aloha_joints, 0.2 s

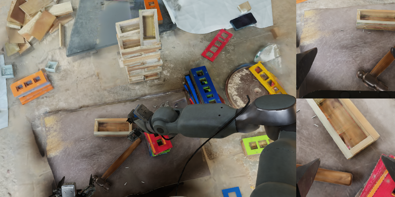R joints -7 52 -71 88 81 -27 14, 458 -42 96, 29 38 -88, 68 -73 -9, 89. L joints 113 -74 -29 -122 -9 16 0, 301 204 188, 80 -14 -59, -17 -99 -1, 101. Camera 105 -19 1161, 41 -11 -91, -26 -96 0
[1.981, -1.290, -0.503, -2.130, -0.158, 0.273, -0.006, 1.00, -0.119, 0.912, -1.244, 1.534, 1.415, -0.464, 0.251, 0.87]

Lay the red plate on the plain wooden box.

[1.981, -1.290, -0.503, -2.130, -0.158, 0.273, -0.006, 1.00, -0.148, 0.883, -1.188, 1.588, 1.576, -0.518, 0.429, 0.88]
